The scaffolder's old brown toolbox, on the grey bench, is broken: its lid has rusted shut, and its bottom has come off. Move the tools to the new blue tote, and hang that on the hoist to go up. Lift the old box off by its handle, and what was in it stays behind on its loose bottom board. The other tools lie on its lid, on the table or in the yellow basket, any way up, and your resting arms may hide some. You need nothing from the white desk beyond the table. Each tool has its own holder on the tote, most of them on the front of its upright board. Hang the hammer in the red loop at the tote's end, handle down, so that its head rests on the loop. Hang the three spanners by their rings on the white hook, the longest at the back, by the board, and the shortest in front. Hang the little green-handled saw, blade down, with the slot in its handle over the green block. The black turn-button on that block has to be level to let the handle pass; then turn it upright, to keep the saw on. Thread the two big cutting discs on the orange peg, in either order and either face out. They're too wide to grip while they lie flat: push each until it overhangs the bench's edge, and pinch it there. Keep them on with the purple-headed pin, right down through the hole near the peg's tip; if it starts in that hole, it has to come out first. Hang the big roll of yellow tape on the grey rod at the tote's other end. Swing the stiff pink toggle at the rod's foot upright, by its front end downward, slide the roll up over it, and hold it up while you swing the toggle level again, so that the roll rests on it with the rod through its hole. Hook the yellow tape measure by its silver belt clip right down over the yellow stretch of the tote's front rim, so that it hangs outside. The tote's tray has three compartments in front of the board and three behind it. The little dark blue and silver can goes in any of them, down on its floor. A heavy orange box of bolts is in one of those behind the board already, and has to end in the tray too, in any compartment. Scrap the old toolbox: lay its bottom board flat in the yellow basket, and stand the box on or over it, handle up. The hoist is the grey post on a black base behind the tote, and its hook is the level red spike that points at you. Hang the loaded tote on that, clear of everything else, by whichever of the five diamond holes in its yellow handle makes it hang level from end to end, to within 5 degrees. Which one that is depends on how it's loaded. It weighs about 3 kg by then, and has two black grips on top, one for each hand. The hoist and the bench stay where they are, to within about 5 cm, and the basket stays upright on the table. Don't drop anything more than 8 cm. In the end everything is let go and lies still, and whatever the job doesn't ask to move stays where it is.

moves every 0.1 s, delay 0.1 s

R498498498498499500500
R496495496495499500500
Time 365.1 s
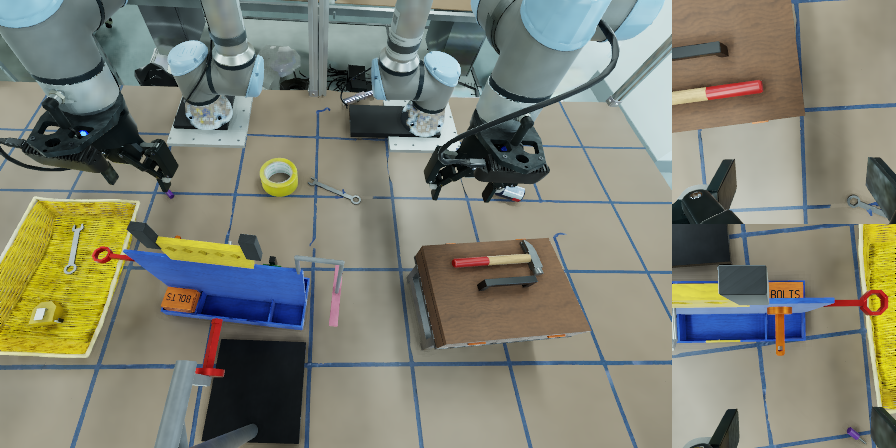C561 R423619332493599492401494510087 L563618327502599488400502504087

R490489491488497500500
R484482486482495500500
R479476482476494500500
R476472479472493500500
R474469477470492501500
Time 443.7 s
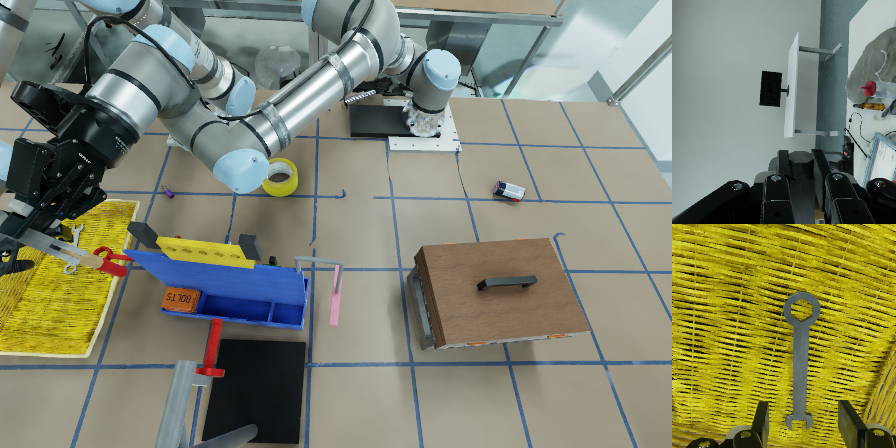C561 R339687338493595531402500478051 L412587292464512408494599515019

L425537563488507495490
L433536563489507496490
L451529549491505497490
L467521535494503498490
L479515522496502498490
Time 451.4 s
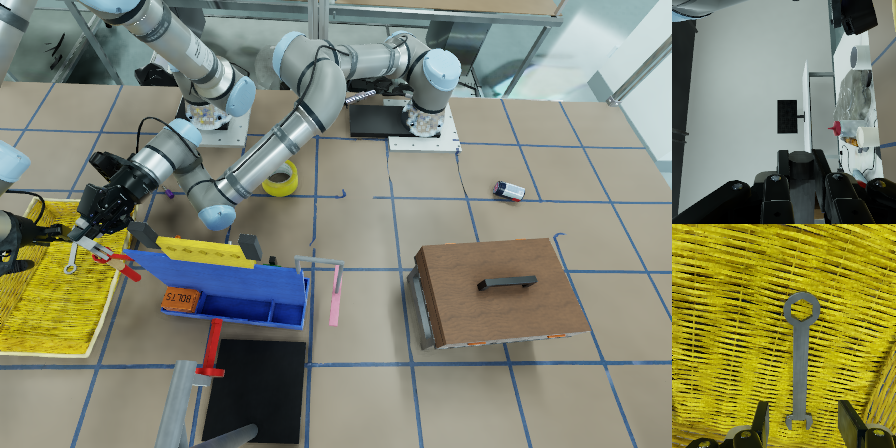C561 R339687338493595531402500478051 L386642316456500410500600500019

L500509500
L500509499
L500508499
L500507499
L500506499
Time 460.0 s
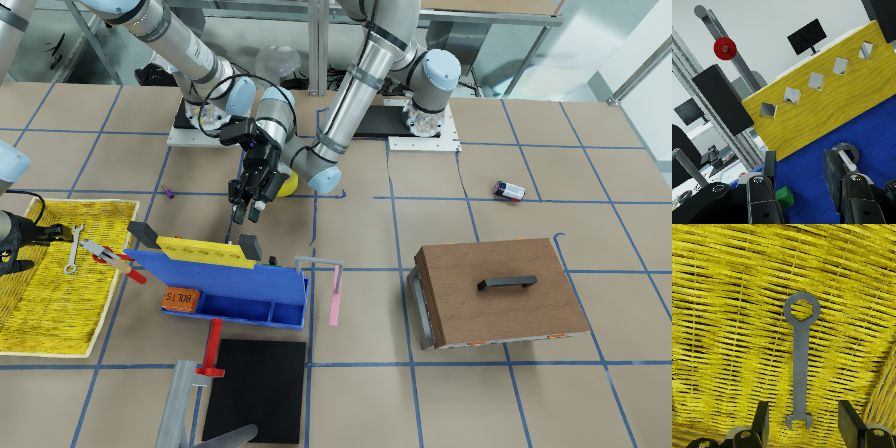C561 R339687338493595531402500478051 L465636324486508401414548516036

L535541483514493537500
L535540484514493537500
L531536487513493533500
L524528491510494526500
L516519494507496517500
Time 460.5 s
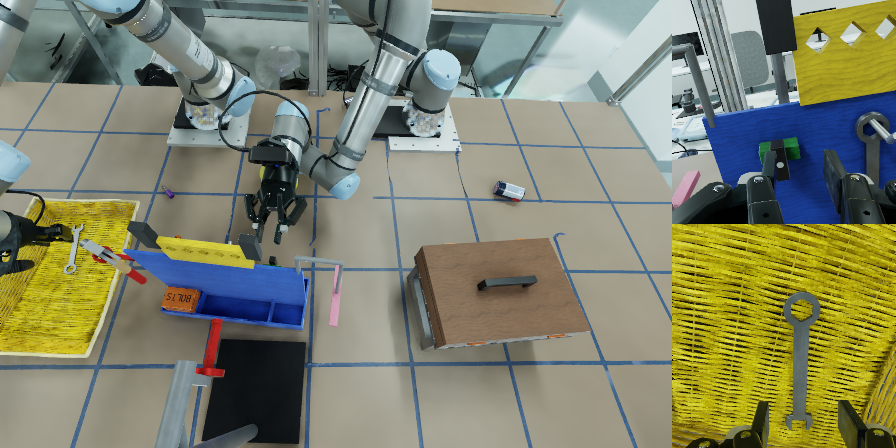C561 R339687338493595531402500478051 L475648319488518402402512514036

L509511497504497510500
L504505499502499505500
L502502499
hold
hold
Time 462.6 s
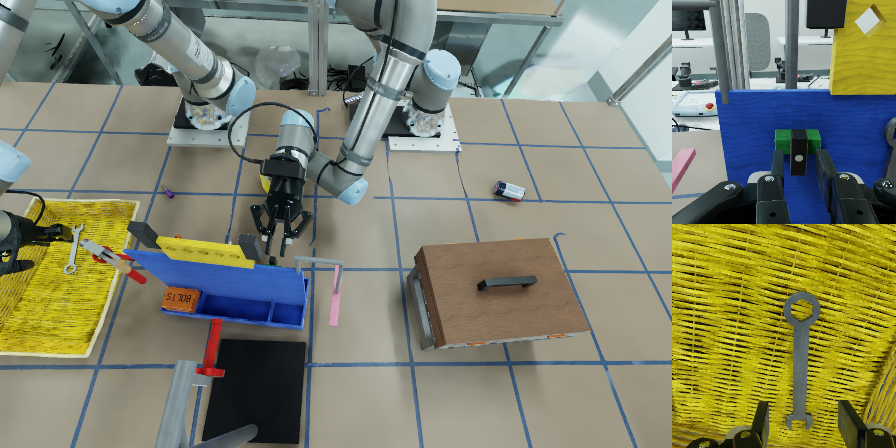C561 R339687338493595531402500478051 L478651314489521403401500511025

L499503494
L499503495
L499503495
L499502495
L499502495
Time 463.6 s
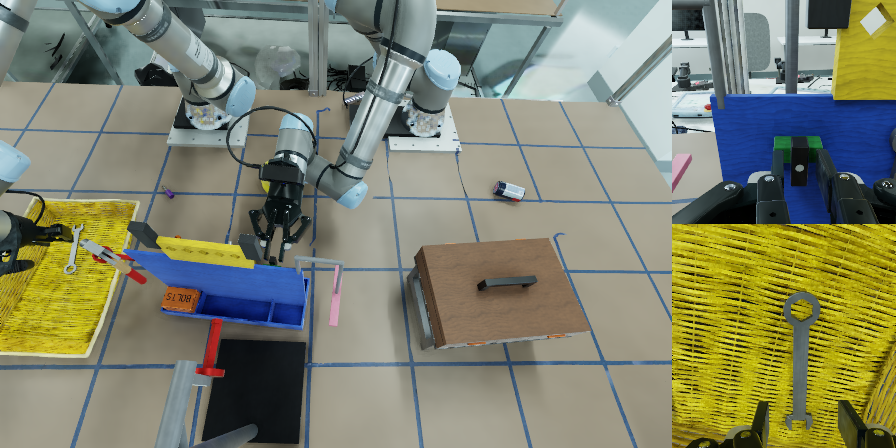C561 R339687338493595531402500478051 L477651312489521403401500511025

L500502497
L500502498
L500502499500500500474
L500502499500500500474
L500503499500500500474
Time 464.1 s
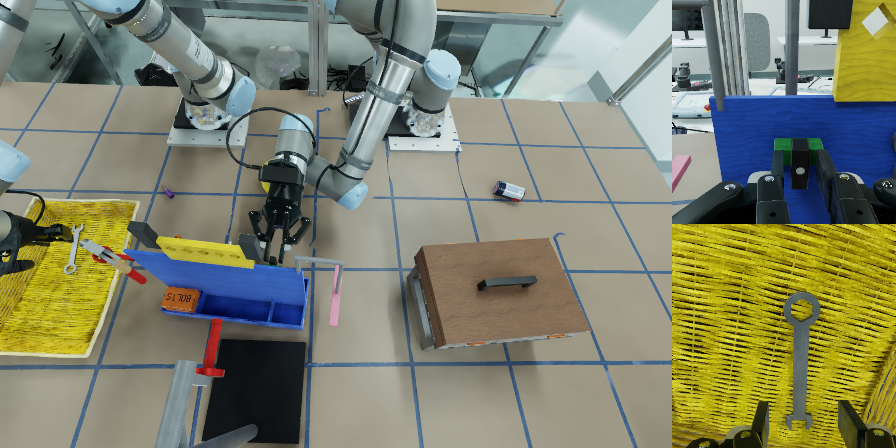C561 R339687338493595531402500478051 L477651311489521403401500511025

L500502499
L499502499500500500488
L499502499500500500488
L499502500500500500487
L499502500
L499502500
L499502500
L500502500
L500502500
L500502500
L500502500
L500502500501500502490
L499502500501500505490
L499502500502500512490
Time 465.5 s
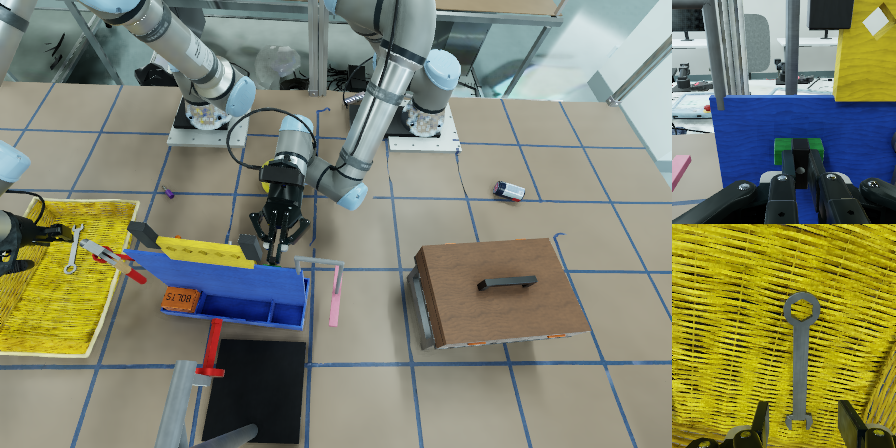C561 R339687338493595531402500478051 L477651311489520403401499511013

L499502500502500519490
L500502500503500524490
L500502501504500528490
L500502501504500531490
L500502501504501532490
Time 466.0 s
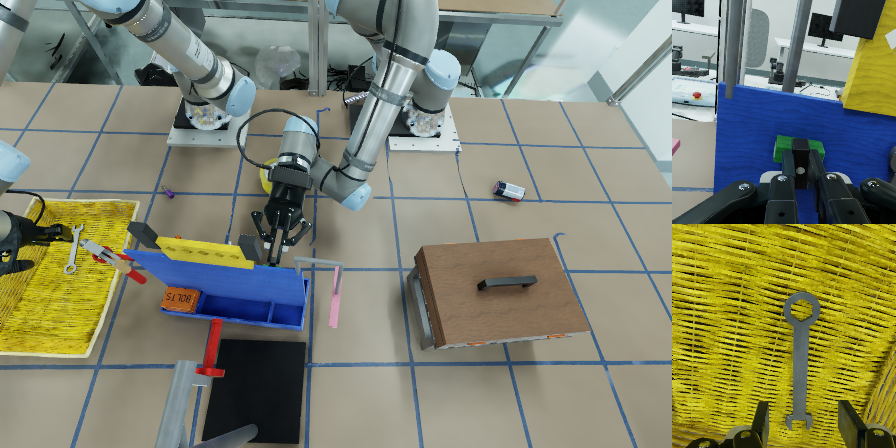C561 R339687338493595531402500478051 L478651311485520403403479511013

L499502501504501533490
L499502501504501533490
L499502501504500533490
L499502501504500533490
L499502501504500533490
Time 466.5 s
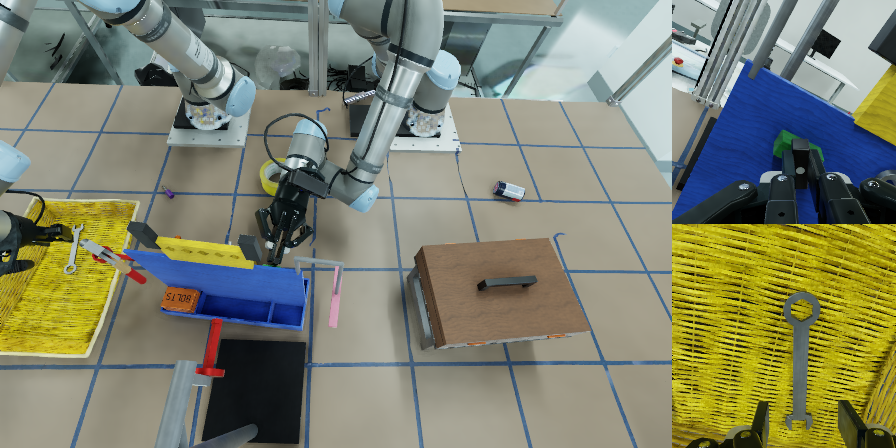C561 R339687338493595531402500478051 L478652311478517404416447509013

L499502501503500533490
L500502500503501533490
L500502500503501533490
L500502501503501533490
L499502501504501533490
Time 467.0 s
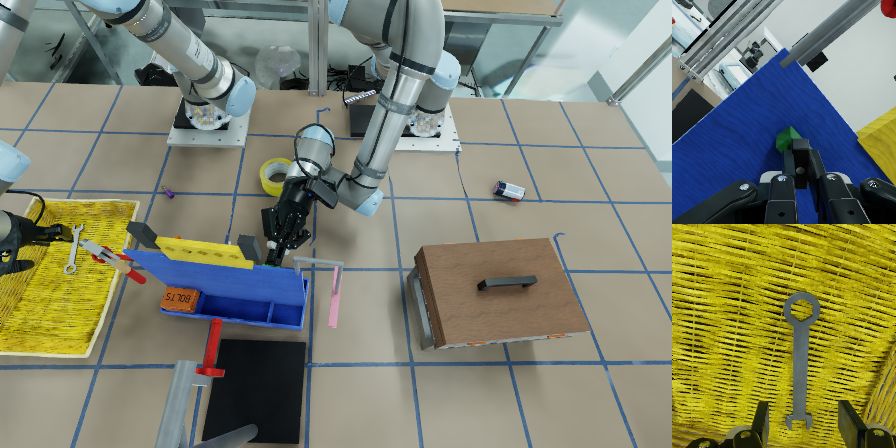C561 R339687338493595531402500478051 L478652311473512405439421507013

L499502501504500533490
L499501501504500533490
L499501501504500533490
L499501500504500533490
L499501500503501533490
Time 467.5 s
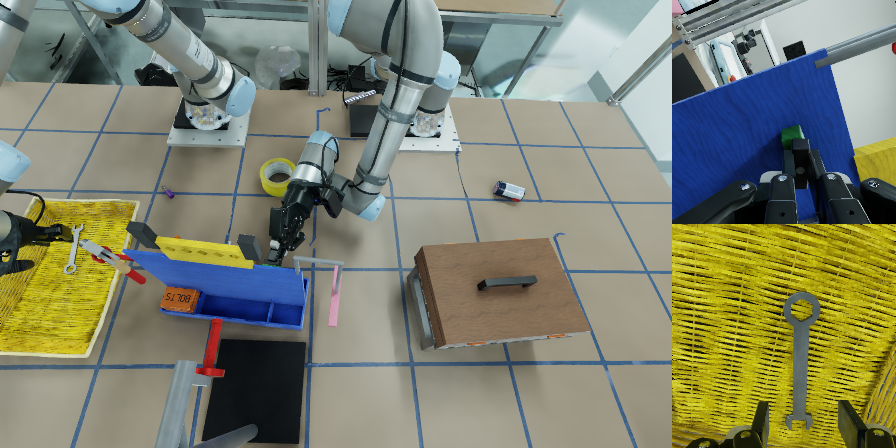C561 R339687338493595531402500478051 L478652311470506405470405503013

L499501500503501533490
L499501500502501526490
L499501500502500518490
L499501500501500510490
L499501500501500505490
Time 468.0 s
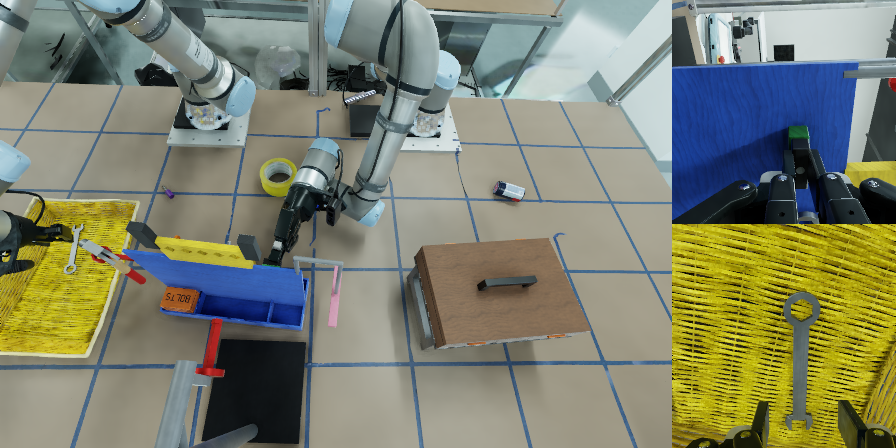C561 R339687338493595531402500478051 L478652311469500405499400500013

L500501500500500502519
L500500501500500501519
L500500501500500500519
L500500501500500500519
L499501501500500500511
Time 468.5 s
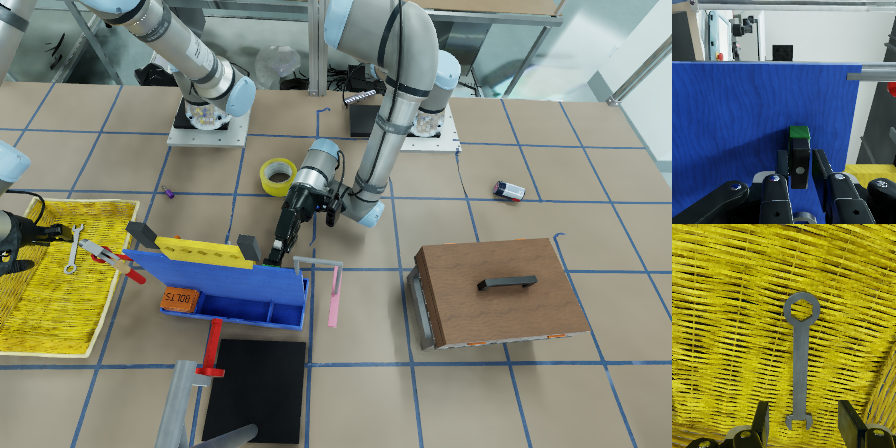C561 R339687338493595531402500478051 L478652311469500405502400500026

L499501501
L499501501
L500501500
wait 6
L500499501
L500498502
L501487516
L503475530
L502475529
L502479524
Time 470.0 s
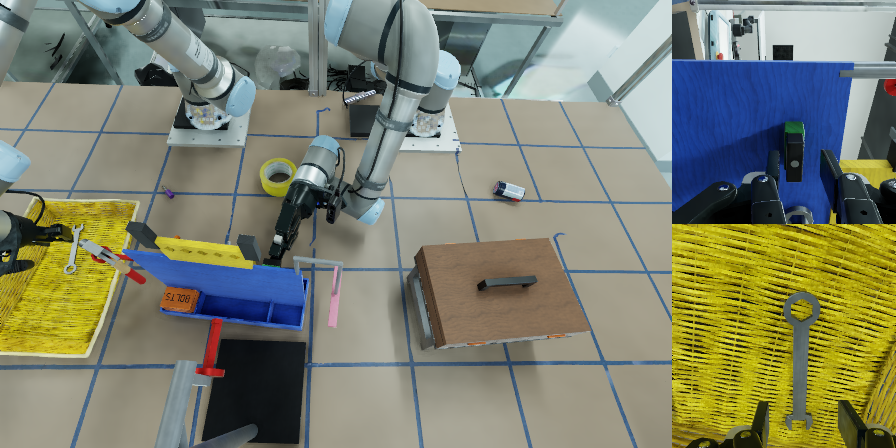C561 R339687338493595531402500478051 L478650313469500405502400500032

L501487515
L501492508
L500496504
L500497503
L500498502
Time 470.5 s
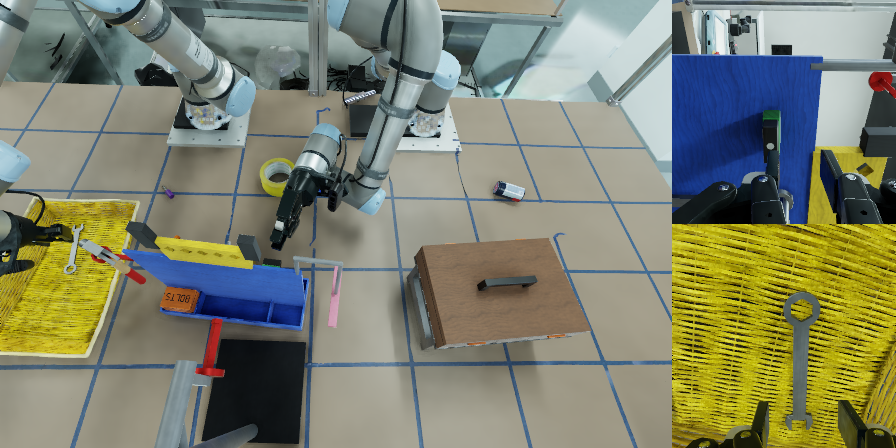C561 R339687338493595531402500478051 L478646318469500405502400500032

L500498502
L499498501
L499498501
L499498501
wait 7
L507497502503501500540
L513492505505502499540
L530481511511504499540
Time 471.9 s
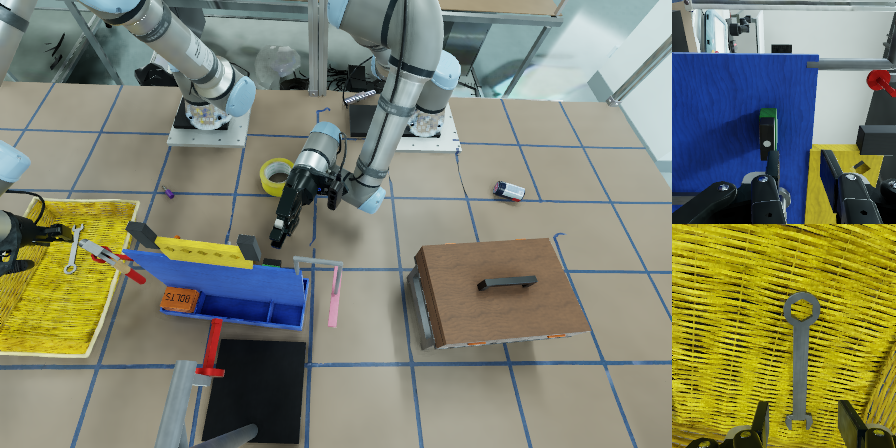C561 R339687338493595531402500478051 L479646318468500405502400499032

L545471516516506498540
L559462521521508498529
L569456525524509498512
L574453529526509498500
L558465524521507499500
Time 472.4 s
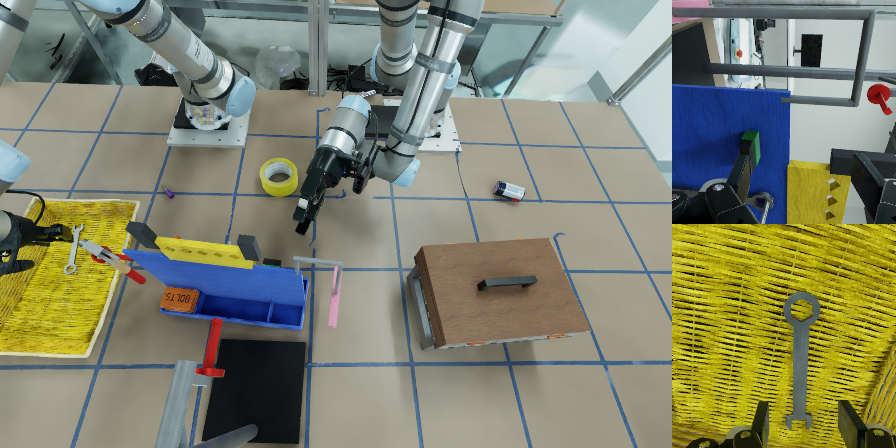C561 R339687338493595531402500478051 L492636322462517409498402483073

L559464526521507499500
L561463526522508499500
L567458528524509498500
L573454530526509498500
L557464525520507499500
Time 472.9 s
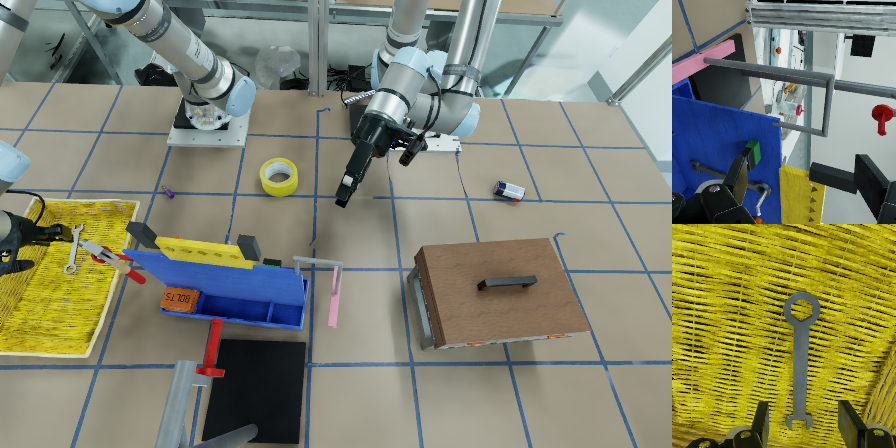C561 R339687338493595531402500478051 L511624329456539419494409460075

L558462526521507499500
L560459526521508499500
L566454527523509498500
L572449530525509498500
L556459525520507499500
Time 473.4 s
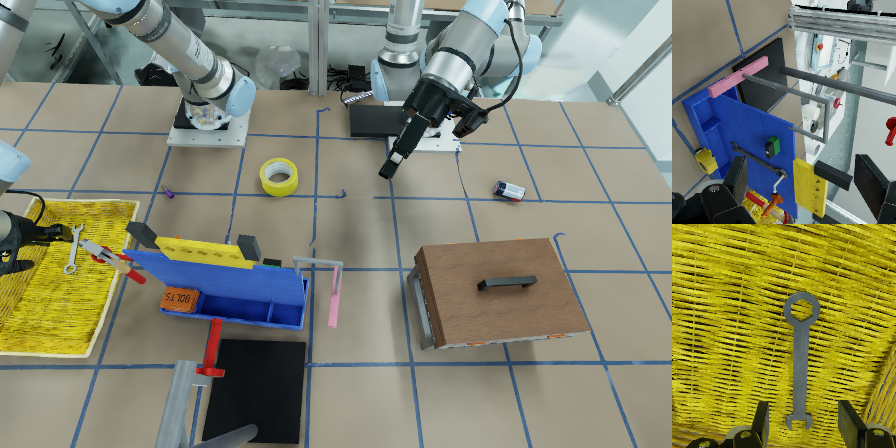C561 R339687338493595531402500478051 L530613336451558434487421440075

L559457526521507499500
L543467520515506500500
L530476515511504500500
L517485509506502500500
L509492505503501500500
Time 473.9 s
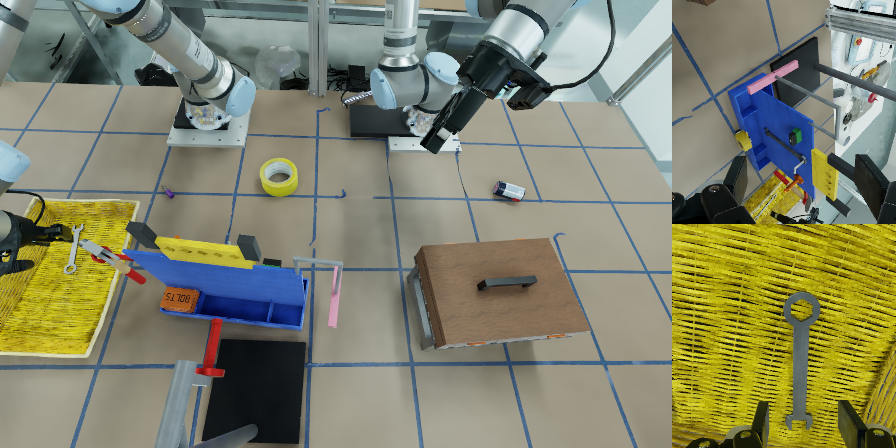C561 R339687338493595531402500478051 L546602343448569450481434428075

L505496502
L503497500
L502498499
L501498499
hold
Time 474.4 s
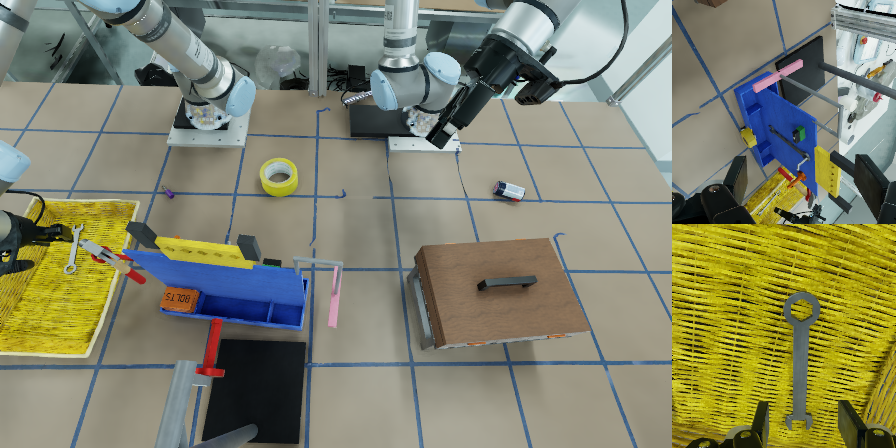C561 R339687338493595531402500478051 L547601344448570452481435426075

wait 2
L510507495501499499500
L536527487504497496500
L576557480510495491500
L622592479517493485500
L608583484516495487500
L583564492513496491500
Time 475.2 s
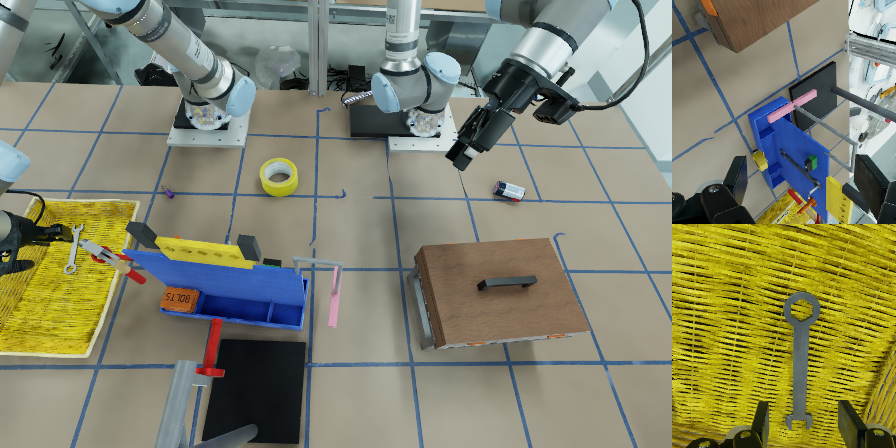C561 R339687338493595531402500478051 L562611339455577454479441422075

L606581504518497490500
L581563506514498493500
L621593524522499491500
L596574523518499494500
L626599548525501495500
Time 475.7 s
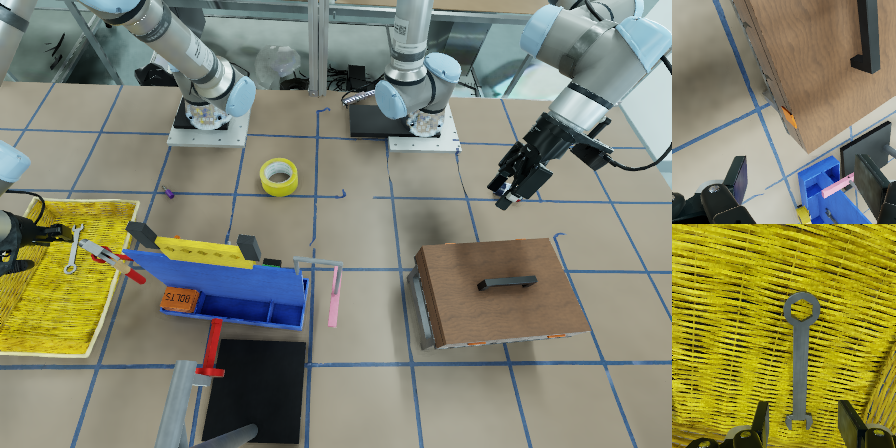C561 R339687338493595531402500478051 L592634338465588467477458412075

L596577542519501497500
L615595570525504500500
L586572559519503501500
L596586585523506505500
L570564568518505505500
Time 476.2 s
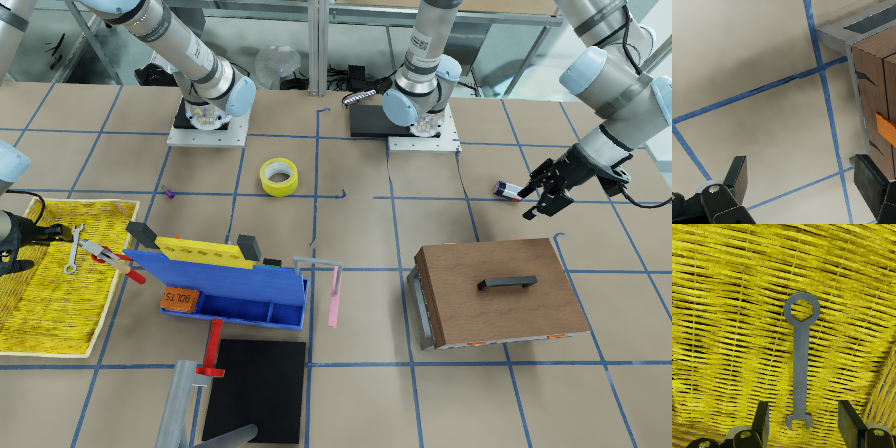C561 R339687338493595531402500478051 L625660352468594488474479406075

L573572589520507509500
L552554569515505508500
L552557582516506511500
L544552583514506513500
L535544573512506512500
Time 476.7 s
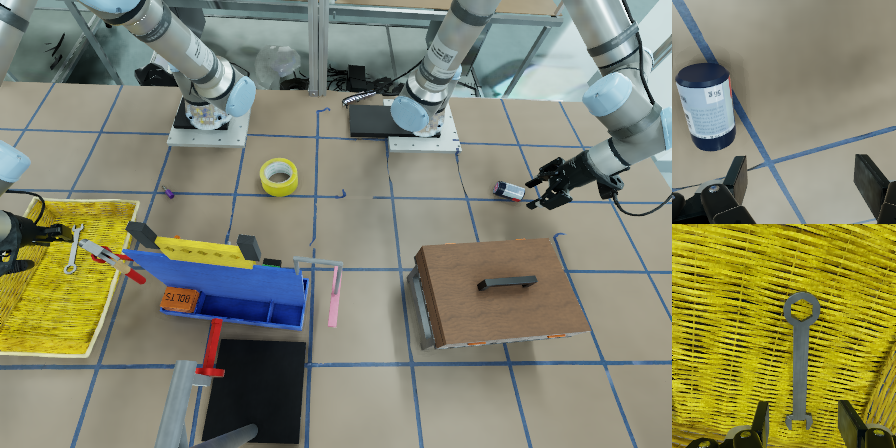C561 R339687338493595531402500478051 L646679375461592507470495405075

L524531554508505509500
L513519534505503506500
L507510518503502503500
L503505509
L501503505
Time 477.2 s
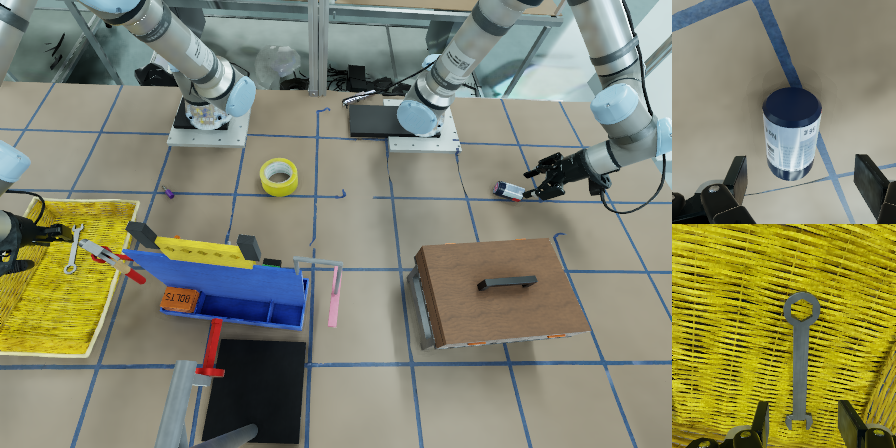C561 R339687338493595531402500478051 L653688390453587517466500406075

L500501503
L500501502
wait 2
L499504501
L498506501
L497511501
L496514502
L496515502
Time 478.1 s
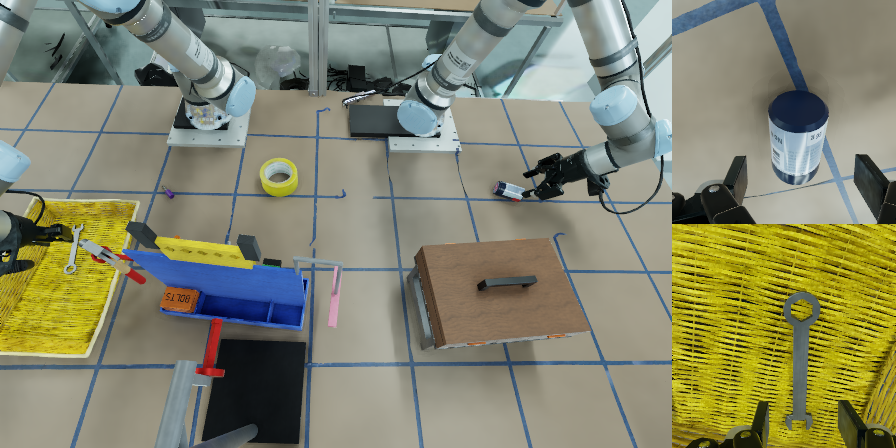C561 R339687338493595531402500478051 L654689391453587517465500406075

L495516502
L496512501
L496512501
L496511501
L496511501
